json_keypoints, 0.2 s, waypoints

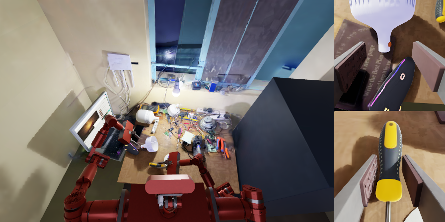R 314 43 32, 12 81 -58, 99 -15 0, 29. L 473 215 126, -8 -52 -85, -100 3 8, 55. Camera -69 28 1128, 65 -4 -76, -2 -100 3
{"right": {"points": [299.9, -53.7, 100.8, 290.4, 46.9, 31.6, 338.5, 39.6, 31.5]}, "left": {"points": [483.5, 276.9, 228.6, 436.0, 215.9, 129.4, 510.6, 213.6, 123.4]}}

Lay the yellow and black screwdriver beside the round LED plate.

{"right": {"points": [301.1, -40.0, 92.5, 304.9, 58.7, 23.6, 324.7, 55.8, 23.5]}, "left": {"points": [484.9, 276.5, 229.7, 437.3, 216.4, 130.1, 511.5, 214.4, 123.7]}}
